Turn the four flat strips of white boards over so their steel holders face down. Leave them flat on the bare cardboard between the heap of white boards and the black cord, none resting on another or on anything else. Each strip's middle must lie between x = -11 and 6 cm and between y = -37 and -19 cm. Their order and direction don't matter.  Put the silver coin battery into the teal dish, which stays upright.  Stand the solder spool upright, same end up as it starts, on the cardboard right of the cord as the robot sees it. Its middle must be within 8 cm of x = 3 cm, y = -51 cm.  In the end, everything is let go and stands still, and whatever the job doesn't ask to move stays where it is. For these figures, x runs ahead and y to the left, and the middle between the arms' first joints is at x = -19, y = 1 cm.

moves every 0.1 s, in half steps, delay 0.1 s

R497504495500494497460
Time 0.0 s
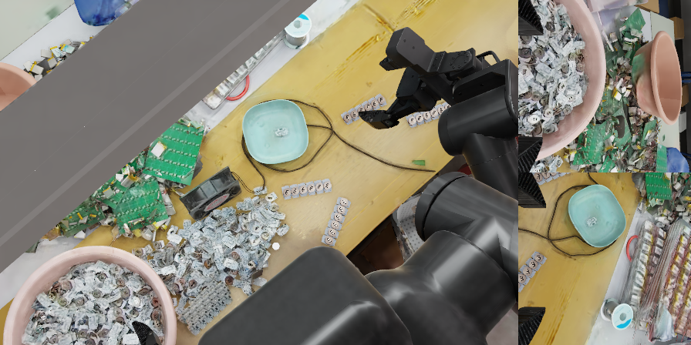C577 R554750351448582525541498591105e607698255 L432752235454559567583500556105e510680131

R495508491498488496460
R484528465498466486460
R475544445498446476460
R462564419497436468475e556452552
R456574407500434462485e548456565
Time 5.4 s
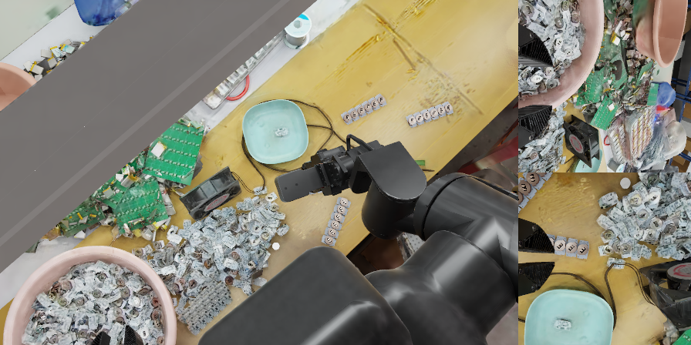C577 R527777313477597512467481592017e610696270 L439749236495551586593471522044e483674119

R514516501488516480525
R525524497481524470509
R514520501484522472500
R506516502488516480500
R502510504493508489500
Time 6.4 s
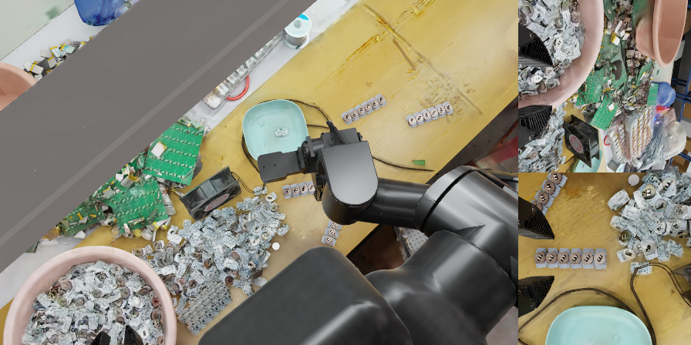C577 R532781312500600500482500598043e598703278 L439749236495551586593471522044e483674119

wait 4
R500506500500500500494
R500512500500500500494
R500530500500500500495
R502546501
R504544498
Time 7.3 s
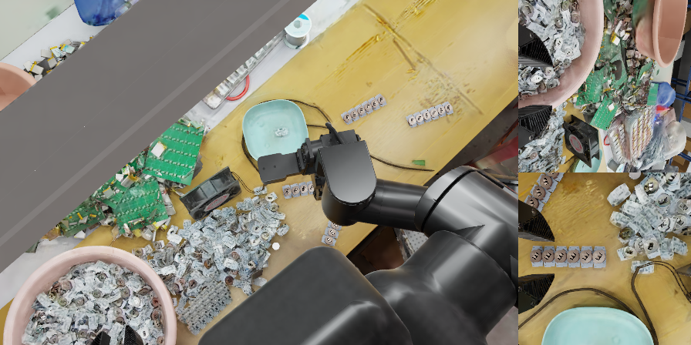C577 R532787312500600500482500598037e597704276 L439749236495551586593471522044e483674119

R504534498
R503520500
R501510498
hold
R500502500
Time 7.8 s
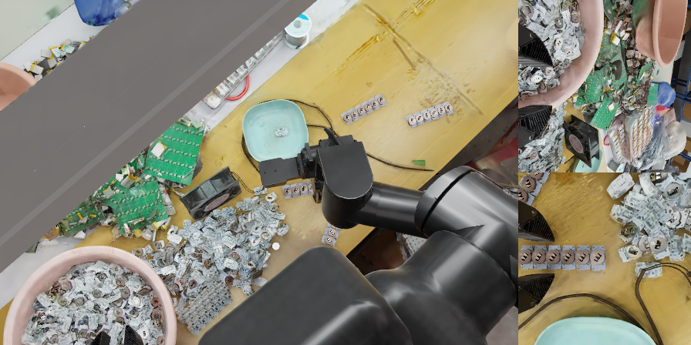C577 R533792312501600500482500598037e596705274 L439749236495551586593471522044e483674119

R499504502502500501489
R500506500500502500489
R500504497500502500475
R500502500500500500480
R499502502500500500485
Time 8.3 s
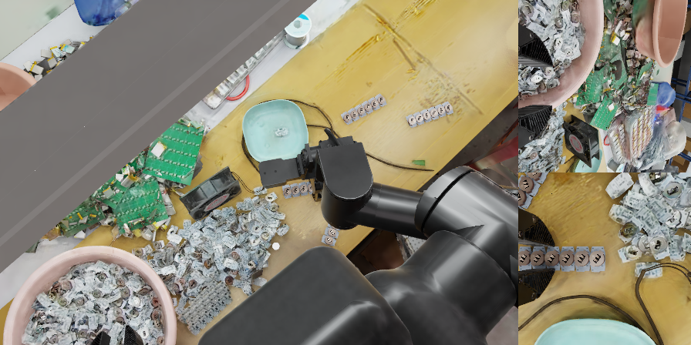C577 R533792312500600500483500599017e596705273 L439749236495551586593471522044e483674119

R500502500500500500493
R500502500500500500495
R500502500500500500494
R500502500500498500494
R500496500500498500504
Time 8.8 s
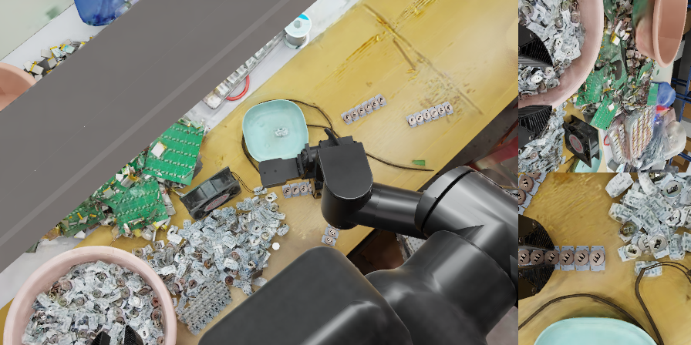C577 R533793312500600500483500599016e596705273 L439749236495551586593471522044e483674119

R500490500
R500468500503498502500
R497450500505496506500
R488442499512482520500 L500500500498502499500
R483438502521472532500 L500500500500504497500
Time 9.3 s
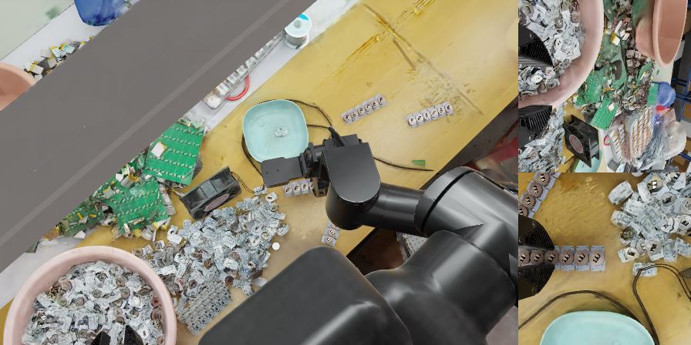C577 R531784313493600505477493597016e603699272 L439749236496551586593471522044e480674119

R485442496528462542500 L507494501495514484500
R482448496532456550500 L513492500489522469500
R491452493533454551500 L523484513484530455500
R494454498536454551500 L537482524483532444500
R497462495536454548500 L552484543484526439500
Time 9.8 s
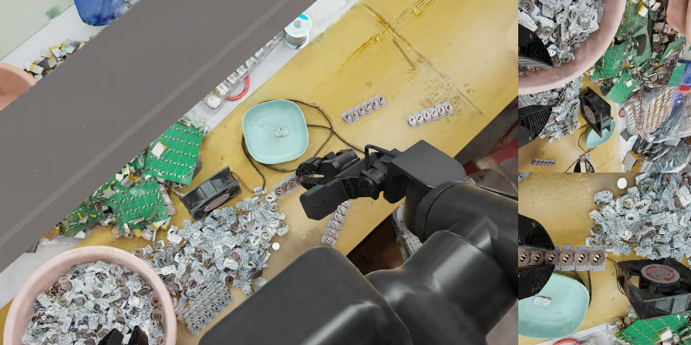C577 R522769313443579521456449574016e624681266 L446747238531554578580441509044e465678124

R495466496534454547500 L568490559485520438500
R491466498535452550500 L591496581491512440500
R489464501536452551500 L603498598494504442500
R485464503536452551500 L633500622500494442500
R479462504536454551500 L645504636504488442500
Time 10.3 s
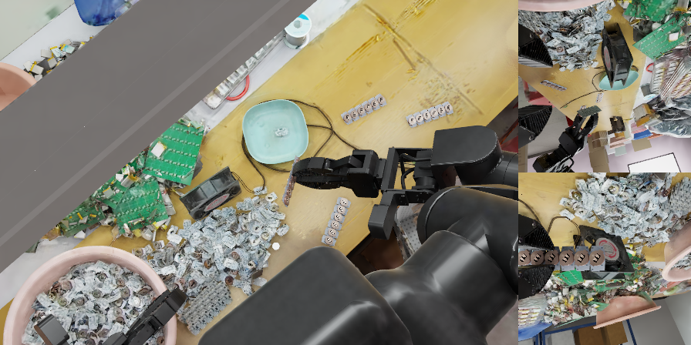C577 R518757311407536507468410531016e626674279 L470746259560534572540409511044e456695144

R477462507535456550500 L663506645513484444500
R474462507531458547500 L664510651518478451500
R477470510524468534500 L636508619516482464500
R481478511517480524500 L602508584513488474500
R489488504510490513500 L548508543507494488500
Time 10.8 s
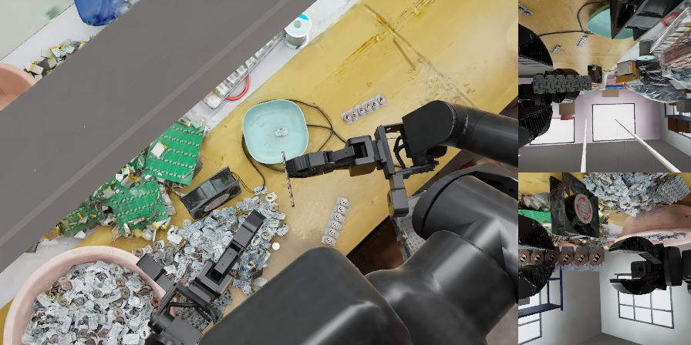C577 R513749311402502480498400501016e616682292 L504748291555502584503400501044e477711164

R493498502503496505500 L522502514e489502507
Le478498496
L502506497
L504504498
hold
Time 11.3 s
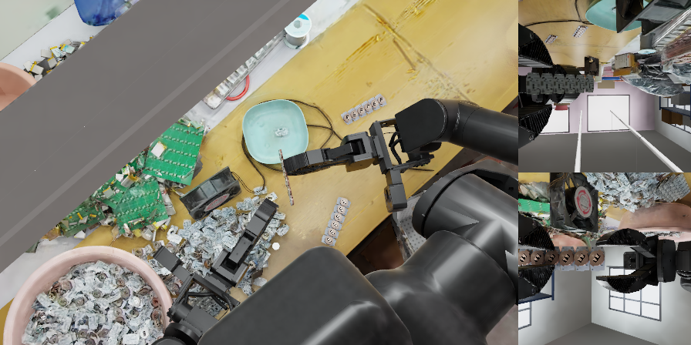C577 R513749311402500479500400500016e614684293 L507748293554500584500400500044e479712167

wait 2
L503502502
L503502505
L512502520500496500500
L524502531
L533500536500496497500e497504520
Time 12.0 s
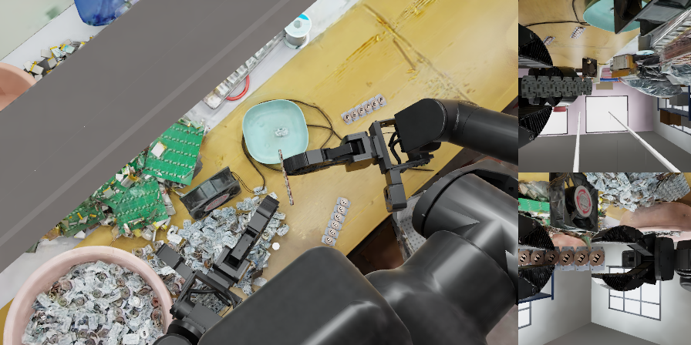C577 R513749311402500479500400500016e614684293 L510749297553500585501400500044e480712169

L530502536e490504520
L524504521
L513500513500500500500
L503500505500498500478
L503500502500498500478e477500497
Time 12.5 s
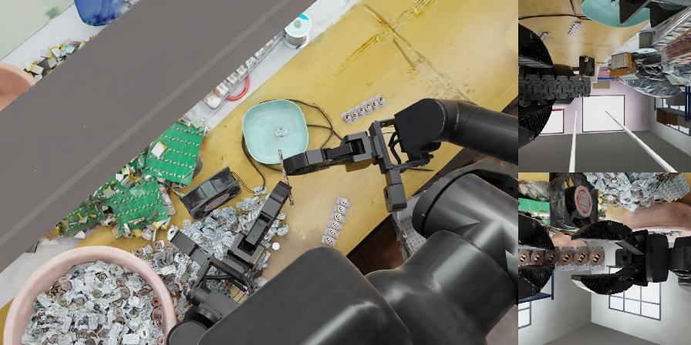C577 R513749311402500479500400500016e614684293 L513749302551500586500400500040e479713173

L503502500500500500484e475500496
L504502498499502502494
L504502498500502500494
L504502498500502500494
R500498500500500500514 L502500497500502500504
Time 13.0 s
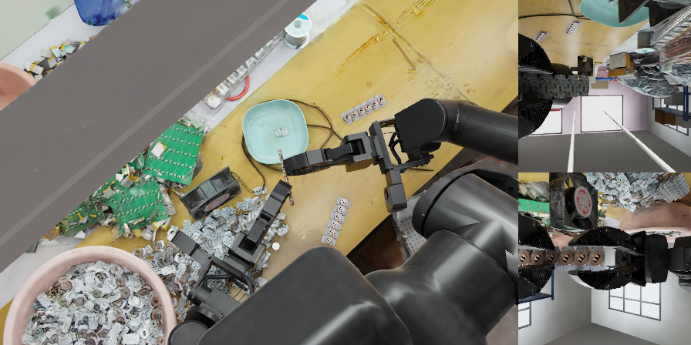C577 R513749311402500478500400500016e614684293 L514749302551500586500400500029e477713172

R500498500500500500513 L502500497
R513498503500500500510
R526500505
R560504517501500496500 L503500500499500502500e476498499
R590508525501498493500 L502502501499502504500e468498498
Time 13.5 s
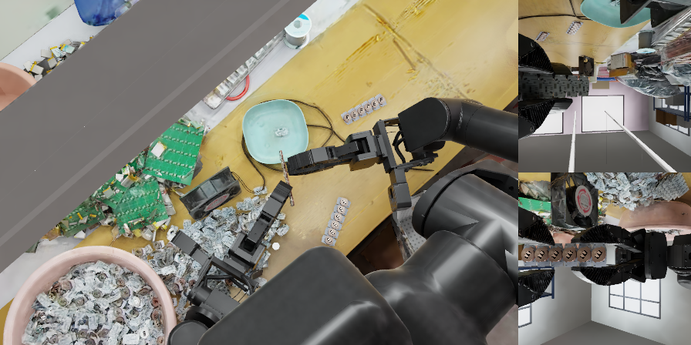C577 R518748313402499478501400500028e615681295 L514749302551500586500400500029e475713173

R573522524500492477516 L507514501497510526500
R540534521500488462516 L506524505493516545500
R509534517503486451512 L507532508492528565500
R493538509504486442500 L511540509493540581500
R491536498508492441500 L510540513498546580500
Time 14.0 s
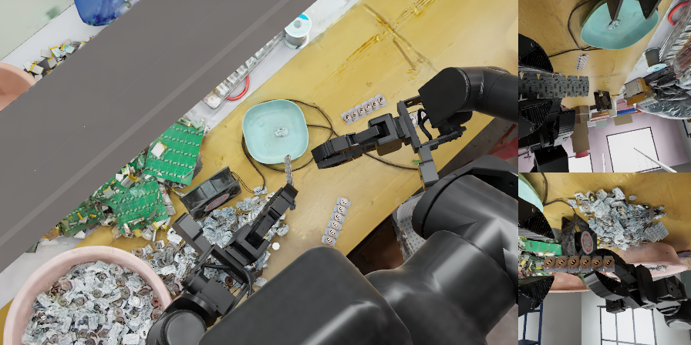C577 R527757317411535470464407498043e618670302 L516759302559533573546411503029e465712179

R499538492511498440500 L515540514501550577500
R511542476510506439500 L515544514506552571500
R517540468510512439500 L519540515509552563500
R529542454510518439500e528482471 L514550511514550557500
R531540448510524439500e527510453 L517550511519552553500
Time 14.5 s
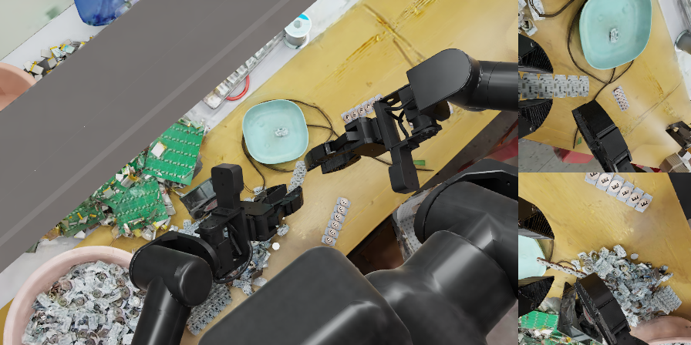C577 R531770315444581484418443495043e621662303 L519771305556566550583454468029e454708199

R532536439507536439500 L515554510526548548500
R533534435506542444500 L518550509531546542500
R534532427502544448500 L514546501531536532500
R529528427499544453500 L513536503528528522500
R515518445498532470500 L507526498516516512500
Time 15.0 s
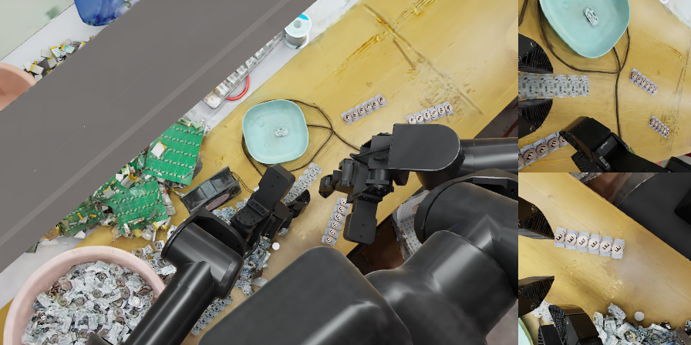C577 R544780301493600501404493528043e624673289 L523782308549571551574496433029e450704210

R503512464497520485500 L502514497507508508500
R504506488499510492500 L502502501
R498502496
hold
hold
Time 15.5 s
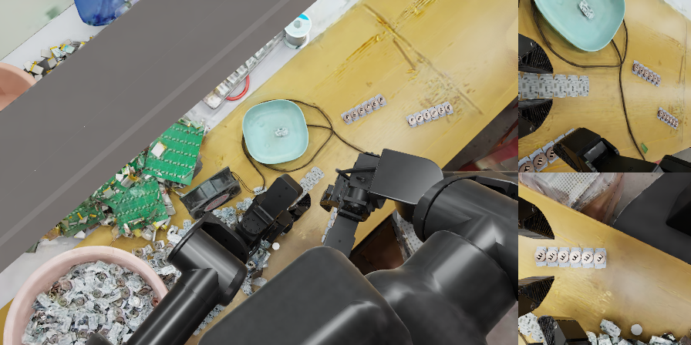C577 R544781297500600500407500537043e621682282 L523784307549571551572500431029e450704210

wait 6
R500508500500502500494 L502502501
R503514500500502500494 L502504501
R503532500500502500495 L502516501500500497500
R502546501 L504526501
R501544498500502500500 L504530498
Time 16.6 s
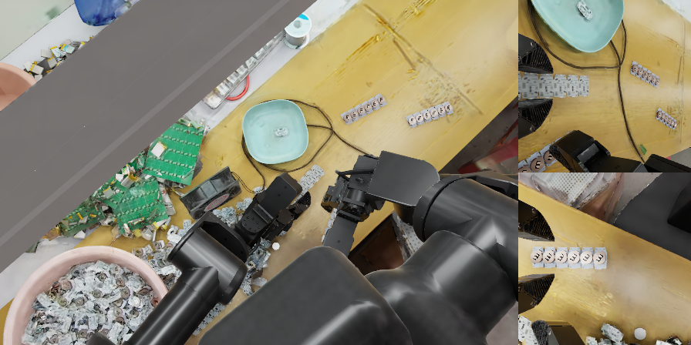C577 R545787297500600500408500538038e620684281 L523787308549570551572500431029e451704211

R500536500 L507526498498500496500
R500522500 L504518498
R500510500 L500512497
L501502498500500500514
L502500497500500500506
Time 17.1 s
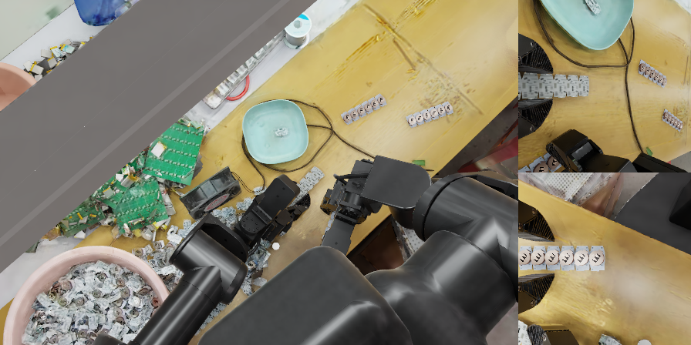C577 R545792297500600500408500539037e618686280 L523790308550570551572499431031e453705211

R500504500499502502489 L501492496
R500506500499502502489 L499486494
R502504501500500500475 L493466492
R500502500500500500480 L488448493
R497502500502500501484 L490452497500500500508
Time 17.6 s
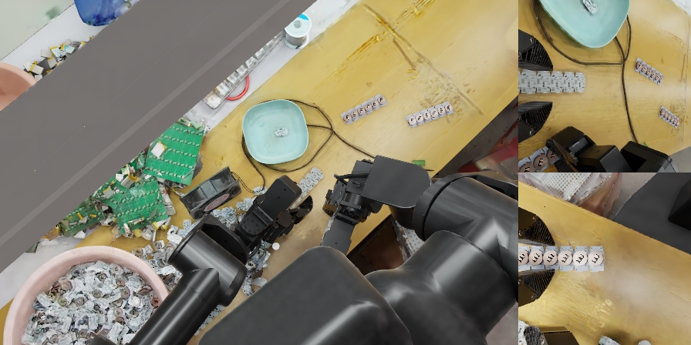C577 R545793297500600500408500539019e618686279 L523784306550570550572498431036e451704210

R499498502502500501491 L493470499500500500508
R500498500500500500494 L494488501500498500506
R500498500500500500494 L494496501
R500498500500500500494
R500498500500500500504
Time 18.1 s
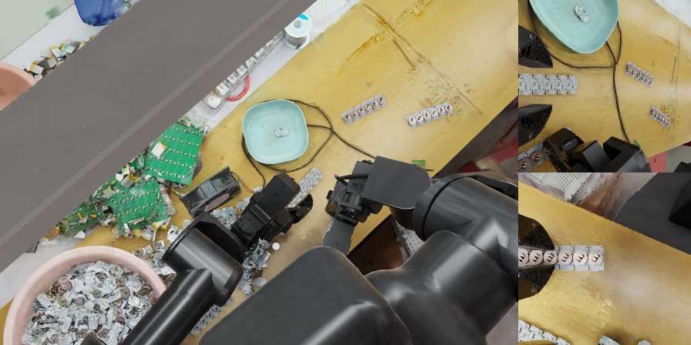C577 R545793297500600500408500539016e618686279 L522780307550570551572499431042e448703209

hold
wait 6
R500494500 L500498497500498497500
R500488500 L500496497498496493500
R494464501499496504500 L493482492493488474500
R492444501497492508500 L489468489489480459500
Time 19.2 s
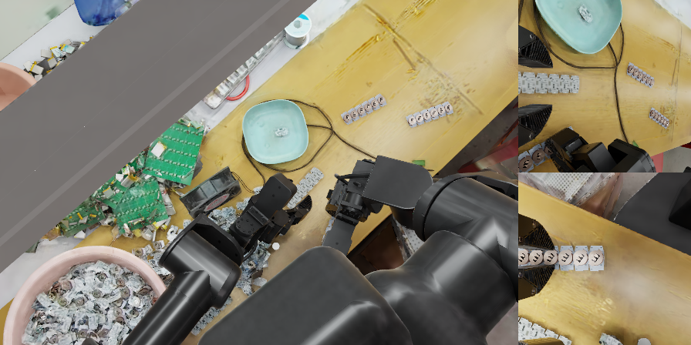C577 R545789297499600500408499539016e620682282 L523778306554567551574490434042e447704205

R474426510493478522500 L474460485483470444500
R458416518488466539500 L478450480481466430500
R450420532487460553500 L469450481480462428500
R445428535485458562500 L469454478479462430500
R455440538485466565500 L470450479480462428500
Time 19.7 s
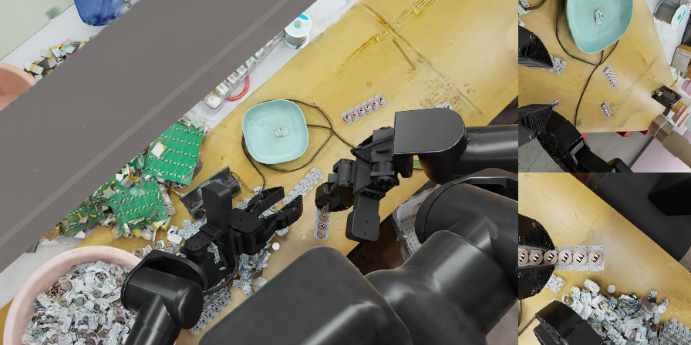C577 R531769299461590481408463513016e624666296 L517765301570538561567436463042e448707189

R458446541485474565500 L470452477478462427500
R463456537486484563500 L470454477478464427500
R460458538490490565500 L470454477480464428500
R463462532494498569500 L472460478481466437500e550508435
R460466532499506570500 L477464477483470444500e553506442
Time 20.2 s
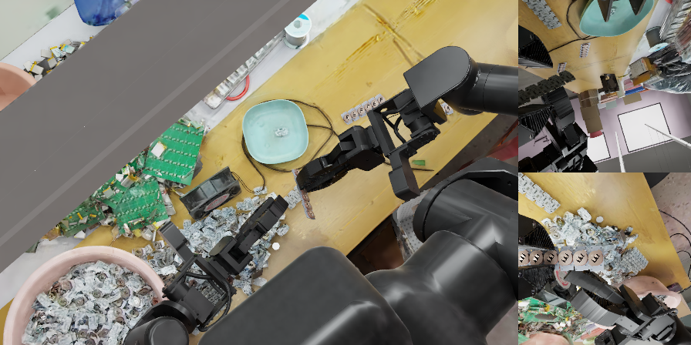C577 R520755306420549465446416507016e619667302 L509753295562507578520402493042e454708173

R463470527504514569500 L487472487488480460500
R468472525510518569500 L495484494493488477500
R479484517512516553500 L496490499497494490500
R486492512512514537500
R491496508507508521500
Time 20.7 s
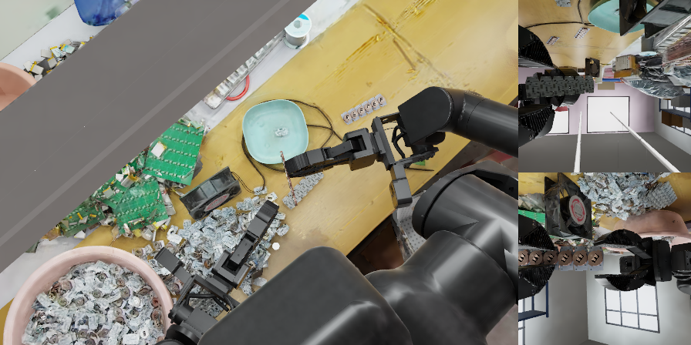C577 R513748311403503477497400501016e615683293 L508749293554501584500400501042e460709166

R496502502502504507500
hold
hold
hold
hold
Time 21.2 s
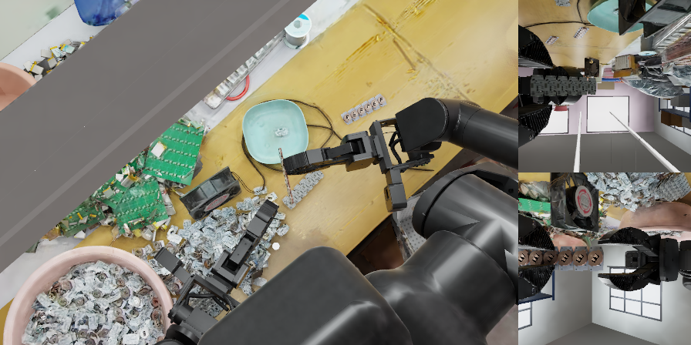C577 R513748312402500479500400500016e614685291 L507749293554501584500400501042e461709166

L503500505
L505500509
L516500522
L524502534500498500500
L530500539501496498500
L530504539
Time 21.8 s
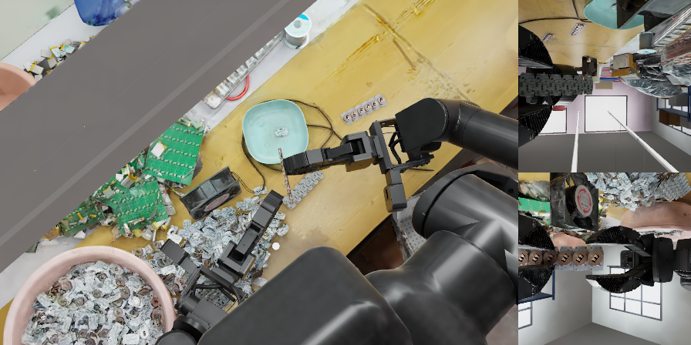C577 R513748312402500479500400500016e614685291 L511748299552500585500400500042e463711170

L522504524
L512502514
L503504505500500500480
L503502502500500500480
L503502500500500500485
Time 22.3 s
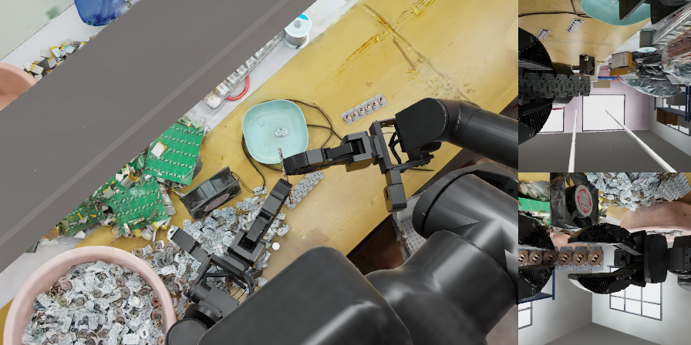C577 R513748312402500479500400500016e614685291 L514749303552500586499400500030e466712174

L503500500500500500493
L503500500500500500493
L503500500500500500493
R500500500500500500514 L503500500500500500504
R500500500500500500513
R510500503500500500510 L503500500500500500490
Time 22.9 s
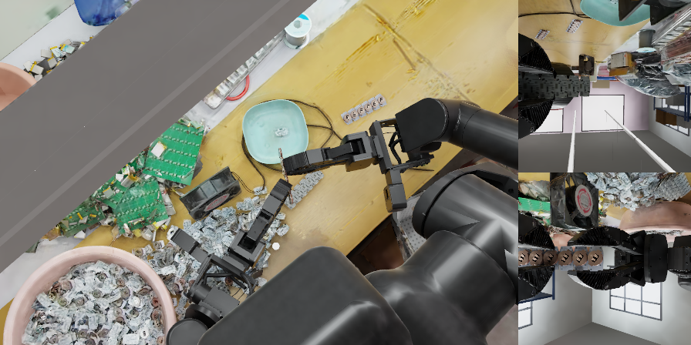C577 R513748312402500479500400500025e615685291 L514749303551500586499400500030e466712174

R522500504
R543506516497508495500 L503502500502502501504
R560510524496514489500 L503502500502502504500
R560524534487534475516 L507514498505510519500
R551530542478550463516 L511524496508516532500e465496519
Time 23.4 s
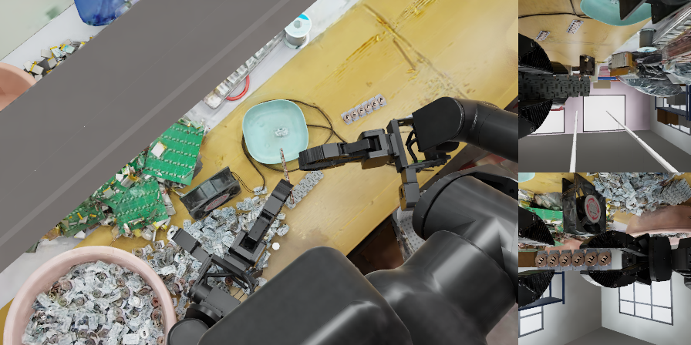C577 R522751318401508493491400505031e620680287 L515750303554501584505400498030e465712175

R554536542469558455512 L514540495513526551500
R556538549464562452500 L522554492518532565500
R556538549461556452500 L521554493519536570500
R551534548462552455500 L523558490519538573500
R548532553463546456500 L522554492521538574500
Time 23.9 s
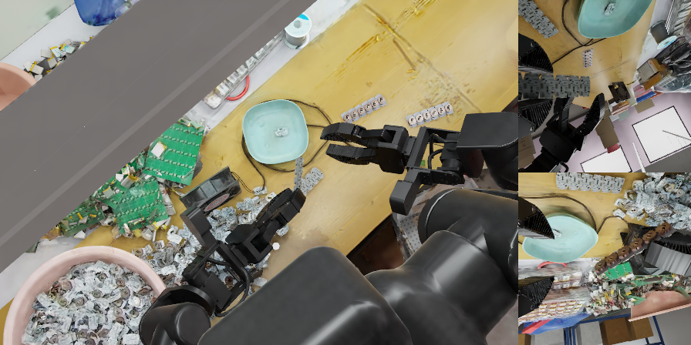C577 R537763332422555531463421548043e630671272 L520763301568526569555420476030e456710184

R543530552460540456500 L525554491520538572500
R543530559462532455500 L527554491520538572500
R536526561465526457500 L529554492519538573500e493494548
R535526563466520456500 L530550491519536570500e500494548
R533530561466514456500 L527546491518534565500
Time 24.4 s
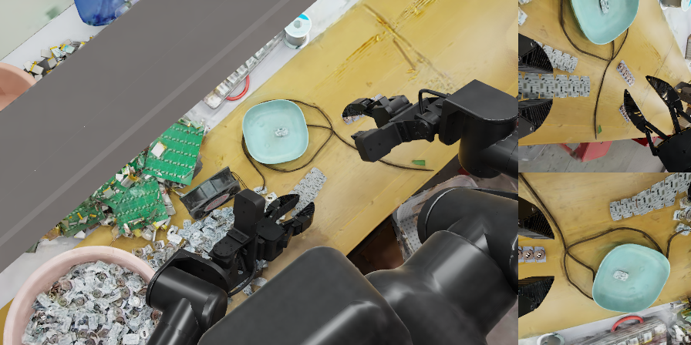C577 R552774344464591521457464583043e627672279 L526778299559559555578474443030e451708195

R534530564470508457500 L520538490512528550500
R536530564474504455500 L515526494510520536500
R526522548481500465500 L506514499505510519500
R514514537488498476500 L502508497499504507500
R505508519494498488500 L497504500
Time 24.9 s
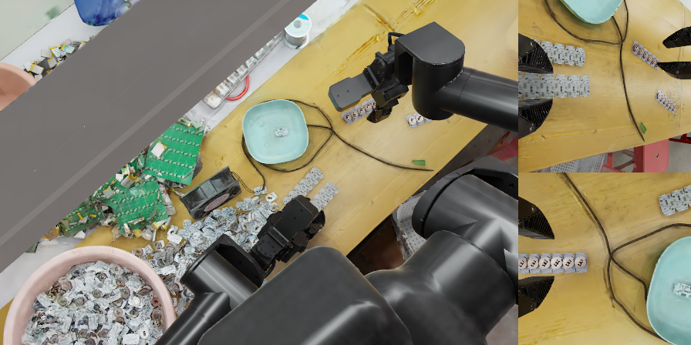C577 R561782355499600500454499589043e616675301 L530784298549570551572500431030e452707202

R497502510 L496504499
L496502499
L496502499
L496502499
L494502501
L494502501
L497502500
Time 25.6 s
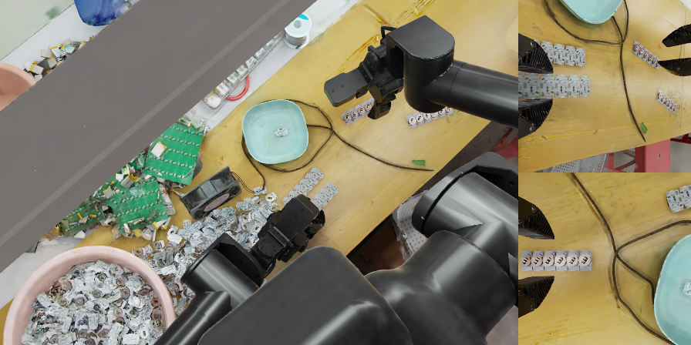C577 R561782357500600500453500588043e613676303 L530784298549570551572500431030e452707203

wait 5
R503504502500500500494 L498504499
R506510505500500500494 L500508500
R514530511500498500495 L502518501
R520546516 L504526501500502497500
R521544512 L504530498
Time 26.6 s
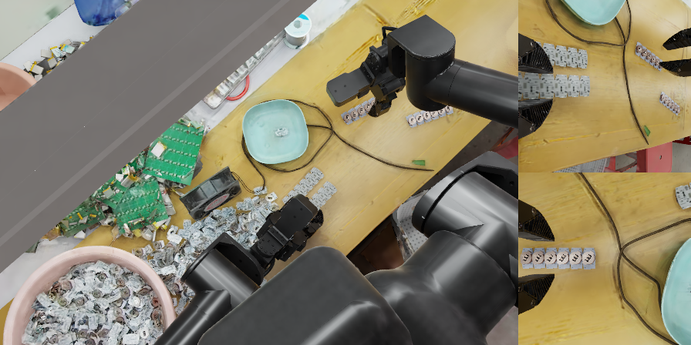C577 R564787359500600500452500588038e612678304 L530787298549570551572500431030e453707203

R515532510 L501530498500500497500
R506520505 L504518498
R502512501 L502510497
R497504500 L504502498500500500514
R498502499 L504500498500500500506
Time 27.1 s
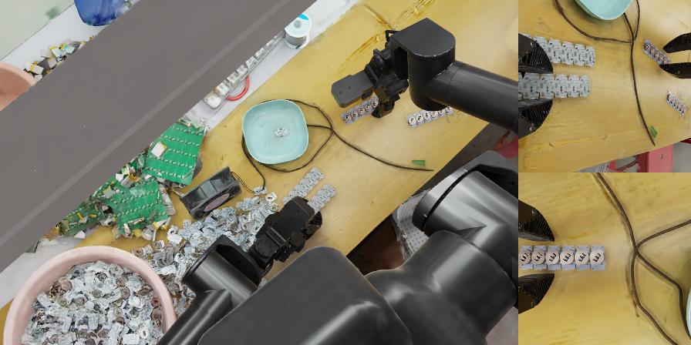C577 R566792360500600500452500588038e610680304 L529791298550570551572499431031e454707203

R498504499502500501489 L502492497
R498508499500500500489 L500484497
R501506496500500500475 L494464495
R498502499500500500480 L487446495
R498502499500500500486 L491452498501500498507
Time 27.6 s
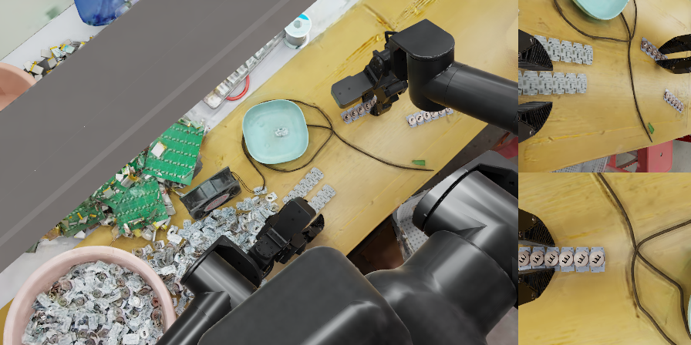C577 R566792361500600501452499588017e610681303 L529785297550571550572498431036e452707202

R500502497500500500493 L494468501501500498507
R500502497500500500494 L496488499500500500506
R500502497500500500494 L497494500
R500502497500500500494
R500502497500500500504
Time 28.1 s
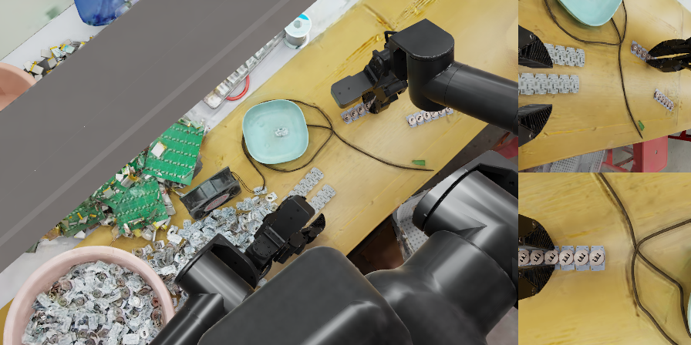C577 R566792361500600501452499588016e610680304 L528781297550570551572499431042e449706200

R500502497
R500502497
R500502497
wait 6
R500496497 L499498502500498497500
R500490497 L497494500499496492500
R492466497499498504500 L490482497493488474500
R487442500502496507500 L482472494488480457500
R462430493511486521500 L470458497483470444500
R438430482517476536500 L465454496479464433500
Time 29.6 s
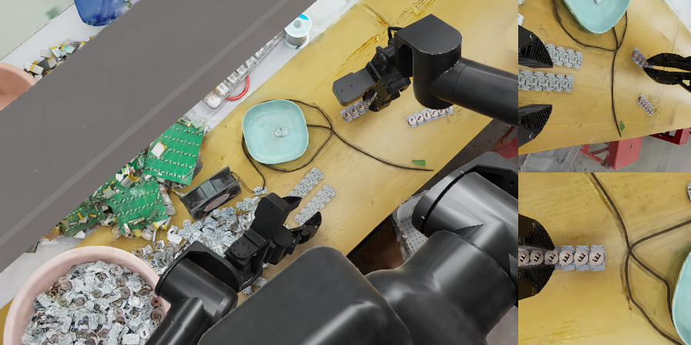C577 R561783360492600504449492586016e615675301 L526774296562558553576471442042e448707193

R422438460522464550500 L460452496480462428500
R411446451527460559500 L458454492480462428500
R415452436526458561500 L458454492478462427500
R420454433526458561500 L459452494477462429500
R429454432528460562500 L459454494477462429500e544510443
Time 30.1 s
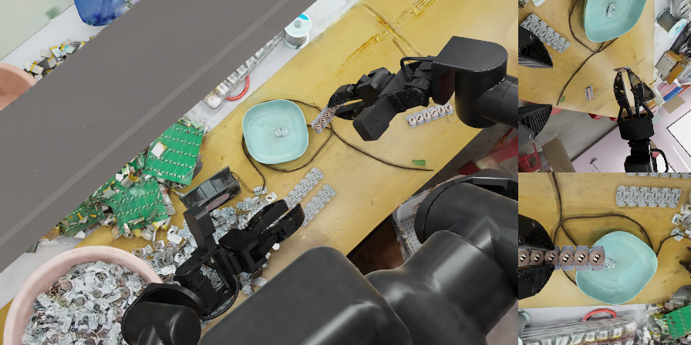C577 R536768348438577514440442555016e624670292 L516760295570524568552418476042e452708178

R433456427526460561500 L461454492478464427500e550510445
R434458418526460561500 L466460491480466434500
R434452418528458562500e470556497 L469462494483470441500
R442454412526460561500 L484476495488480460500
R441452416528462562500 L491486498493488479500
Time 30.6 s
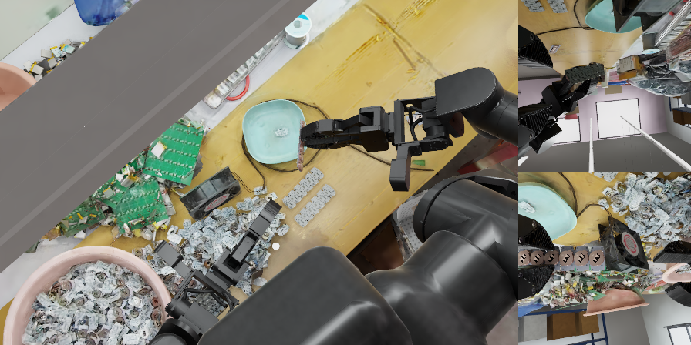C577 R520755325404528497472405516016e621678289 L508750293556501583504400499042e460709168

R454460426522468550500 L498492499497496490500
R464468439516474541500 L502496501
R480482467510484523500
R488494486504494508500
R496496502
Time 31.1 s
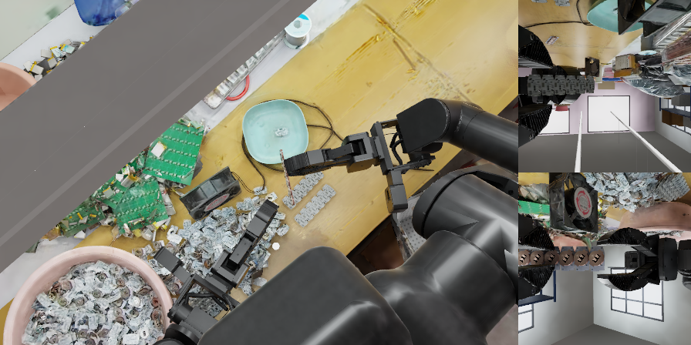C577 R513749311402500479500400500016e614686289 L507749293554500584500400500042e462709166

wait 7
L503500502
L505500506
L515502519500498500500
L524502531
L529500535498496499500
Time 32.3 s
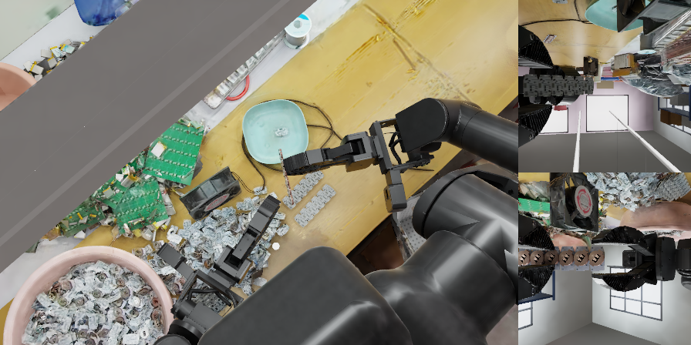C577 R513748312402500479500400500016e614686290 L510748297554500584500400500042e464710169

L526502535
L520504523
L512504514
L502504507500498500480
L502502501500498500480
